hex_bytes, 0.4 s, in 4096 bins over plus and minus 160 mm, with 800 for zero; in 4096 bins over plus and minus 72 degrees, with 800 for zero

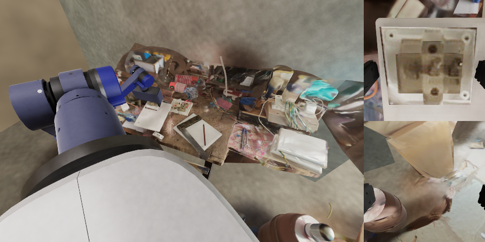R 744 709 -131, 69 59 42, 53 -2 -85, 82. L -169 681 733, 9 95 31, 96 1 -29, 82. Base. Head 60 49. Camera 723, 0 75 66, 100 0 0

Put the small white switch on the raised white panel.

8008008008008008000007E48AA4F08617E16BE647800800800800800
